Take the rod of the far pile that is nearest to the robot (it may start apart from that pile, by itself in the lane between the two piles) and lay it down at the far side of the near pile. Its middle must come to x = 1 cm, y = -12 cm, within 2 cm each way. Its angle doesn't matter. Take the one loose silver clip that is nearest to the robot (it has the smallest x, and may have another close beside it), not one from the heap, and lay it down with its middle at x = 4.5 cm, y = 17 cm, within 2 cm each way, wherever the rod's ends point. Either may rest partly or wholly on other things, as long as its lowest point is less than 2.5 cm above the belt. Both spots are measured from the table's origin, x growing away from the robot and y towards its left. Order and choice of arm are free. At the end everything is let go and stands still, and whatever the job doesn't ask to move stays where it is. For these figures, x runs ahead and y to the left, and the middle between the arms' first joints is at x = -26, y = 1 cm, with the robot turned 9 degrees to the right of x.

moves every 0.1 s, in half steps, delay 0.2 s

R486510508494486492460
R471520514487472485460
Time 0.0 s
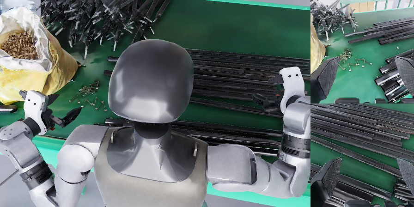C554 R581647363481562576598505520083e575639299 L441645356550526582585500448082e444654288

R450532524478452476465
R438542530473442470485
R429550532469434468495
R428554530468434466500
R432556529467434465500
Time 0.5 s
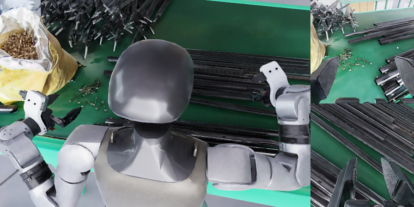C554 R570654368471576558585493552034e576634305 L441645356550526582585500448082e444654288

R438558527466436463500
R442558525465436461500e474460580
R442558525465436461500e459462584
R451552518469446468500
R459544515474454474500
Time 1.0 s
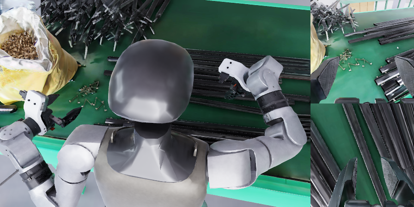C554 R556663375474594523546491589034e572627320 L441645356550526582585500448082e444654288

R479526512485470479500
R488512514491478484500
R495504511497488492500
R497496510500494497500e494484509
R499490508e501484504
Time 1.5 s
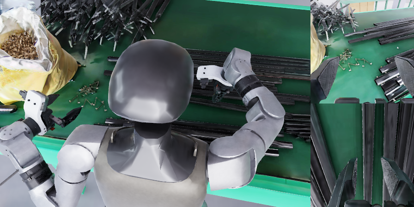C554 R549671376483599503522501598034e565624330 L441645356550526582585500448082e444654288

R493488507
R493490507
R495488511
R496490508
R496492505
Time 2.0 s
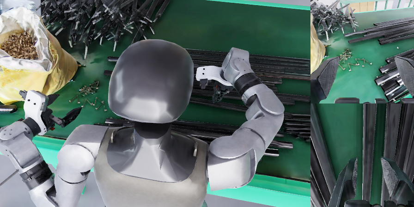C554 R550671376485599503521500598034e564623331 L441645356550526582585500448082e444654288

R497496502
hold
hold
hold
hold
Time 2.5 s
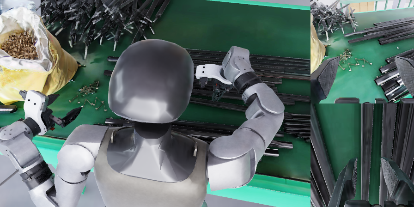C554 R549670377484599504521500598034e564623331 L441645356550526582585500448082e444654288

R500510497
R498522494
R499536491
R499542491
R498538494
R500534497
R502528496
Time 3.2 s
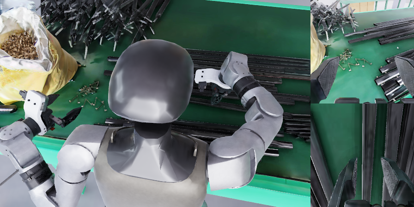C554 R549676376483598505521499598034e564625330 L441645356550526582585500448082e444654288

R502524496e500498500
R503518493e503496500
R500514493
R502510496
R502506496
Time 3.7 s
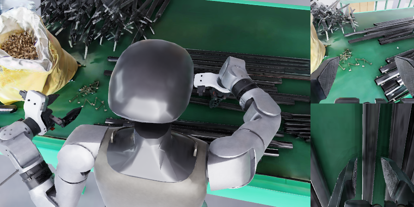C554 R549679376483598505521499598034e563626331 L441645356550526582585500448082e444654288

R502506496
R499504496
R500504497
R500504497
R500504497
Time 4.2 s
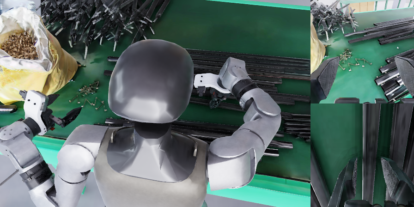C554 R549680376484599505521499598034e563626330 L441645356550526582585500448082e444654288

hold
hold
R500502497500502500466
R499502498500502500466
R499500498500502500481
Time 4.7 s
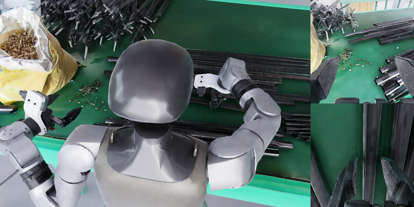C554 R549680376484599505521499598020e563626330 L441645356550526582585500448082e444654288

R502500499500502500482
R496496501500500500482
R492492503
R488478504
R482462506
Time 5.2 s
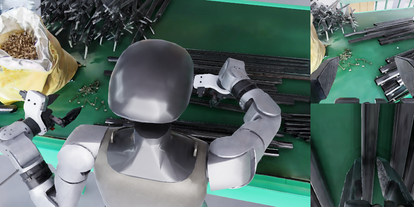C554 R549680376484599504522499598020e564626330 L441645356550526582585500448082e444654288

R480454502
R482456498
R481466494
R479474495e505474504
R487482499e504478502
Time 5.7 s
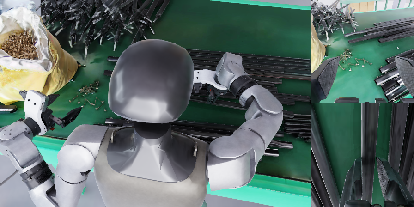C554 R545673375484599503522500598020e564623331 L441645356550526582585500448082e444654288

R496490501
R498496501
R501494504
R502494506
R502492506
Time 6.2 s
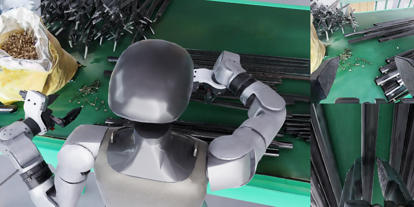C554 R543672374484599503521500598020e565621331 L441645356550526582585500448082e444654288

R499494506
R501494504
R500496503
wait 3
R485500486500496500490
R473500473500492500490
R456510453500488500490
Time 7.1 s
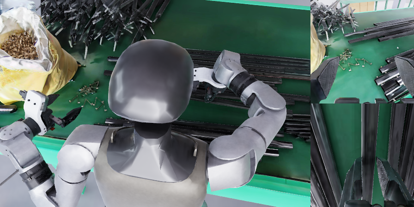C554 R543671374484599504521499598020e565621331 L441645356550526582585500448082e444654288

R447522440498486501490
R459534453498490501490
R477540475
R493538490
R498532494
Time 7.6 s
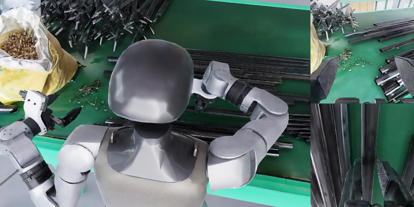C554 R534675366483598503513499599020e566623329 L441645356550526582585500448082e444654288

R502524499
R500518497
R500514497
R502510496
R502510496
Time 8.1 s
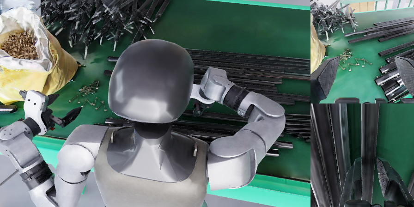C554 R534679365483598504514499599020e565626329 L441645356550526582585500448082e444654288

R501508494
R501508494
R500506497
R499504498
hold
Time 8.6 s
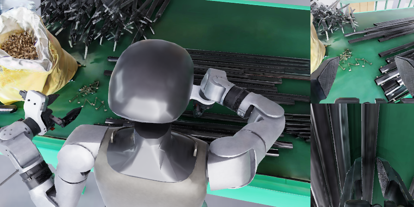C554 R534679365483599503513499599020e565626329 L441645356550526582585500448082e444654288

hold
hold
R500500500500500500514
R500500500500500500513
R502486499500500500510
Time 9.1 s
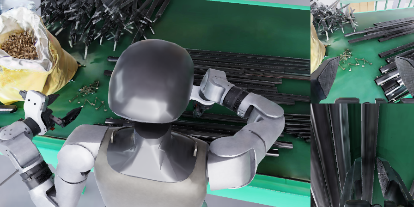C554 R534680365483599503513499599021e565626329 L441645356550526582585500448082e444654288

R504472499
R507440500
R508416501
R503424498
R499444496
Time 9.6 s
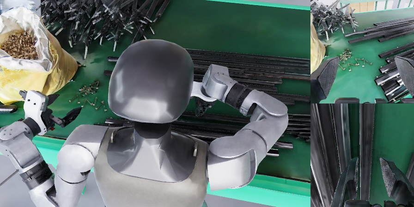C554 R536671366485599504513498599031e567623329 L441645356550526582585500448082e444654288

R499470496
R499484498
R497494500
R498494501
R498494501
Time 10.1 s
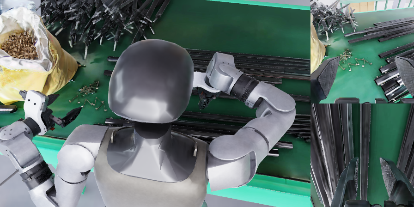C554 R536665365485599503513499599031e568618329 L441645356550526582585500448082e444654288

R498494501
R498494501
hold
hold
hold
hold
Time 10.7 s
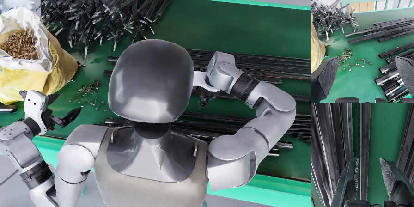C554 R536664365484599503513499599031e568617329 L441645356550526582585500448082e444654288

L505510504494498502462
L509522509487496507462
L510524507486496508475
L511528509486496508493e489484481
L511528509483496507500e484482482
L516522508486500505500
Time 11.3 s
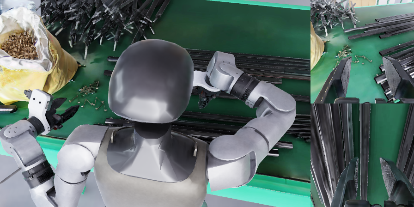C554 R536664365484599504513499599031e568617329 L441649357546534582587499451044e444653288

L515520511487500507500
L513526511486498508500
L513532511483496510500
L513532511481494508500
L509522509486496508500
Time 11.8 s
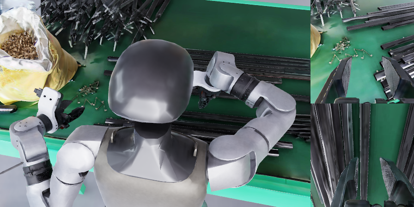C554 R536664365484599503513499599031e568617329 L445655359543545578588498452044e442651287

L509522509487496507500
L509526509486496508500
L510528510484496509500e482492513
L510528510483496510500e479490515
L510522507487498507500
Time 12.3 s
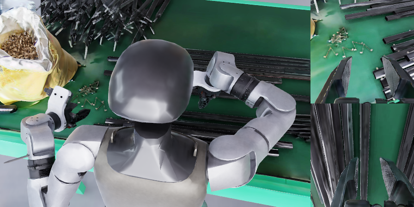C554 R536664365484599503513499599031e568617329 L446661361537557573590498456044e440651289

L512520506488498504500
L510518507489498505500
L509518506489498505500
L508518504489498505500
L502512503494498505500
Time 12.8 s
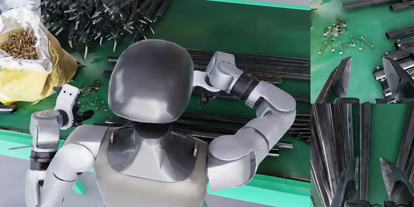C554 R536664365484599503513499599031e568617329 L449666363534565568590497458044e437650292

L501510504495498506500
L502510506495498506500
L502510506494498505500
L502510506494498505500
L501508504494498505500
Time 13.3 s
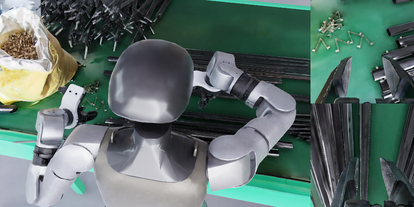C554 R536664365484599503513499599031e568617329 L450669363531570564591497459044e436650295

L499508506495498506500e488492511
L499508506496498505500e489492508
L507510503494500502500
L505510504494498502500
L504510505494498502500
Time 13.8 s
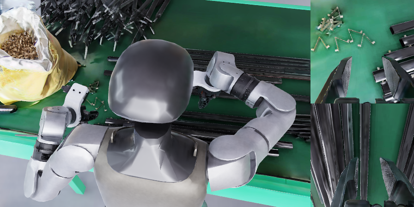C554 R536664365484599503513499599031e568617329 L450671364528573562592499460044e435649298

L502510503494498502500
L501510504494498505500
L502508506494498505500
L501506504
L498504501e492492503
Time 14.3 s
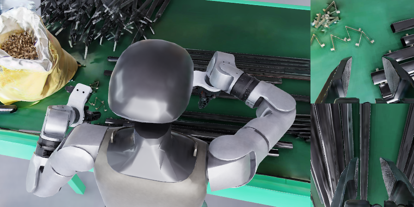C554 R536664365484599503513499599031e568617329 L452673365526577559592498461044e434650300

Le492492499
hold
L499496506
L498496504
L498496504
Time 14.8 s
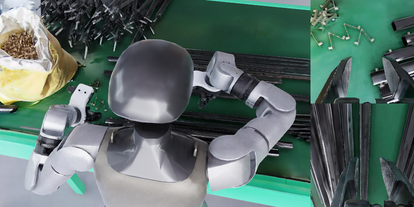C554 R536664365484599503513499599031e568617329 L452674364525578557592498461044e434649301

L498496504
hold
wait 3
L503506508
L505510514
L508514514
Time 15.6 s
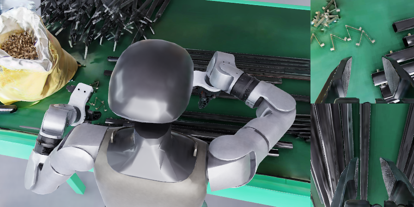C554 R536664365484599503513499599031e568617329 L451673366525577558592499462044e434649302

L507516513
L503514510
L504514509e496496501
L503514508e494494499
L511514505
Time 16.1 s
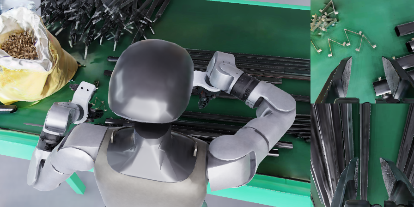C554 R536664365484599503513499599031e568617329 L452676369523577559593500463044e434649304

L508512504
L505512504
L506510505
L505510506
L505510506e494494502
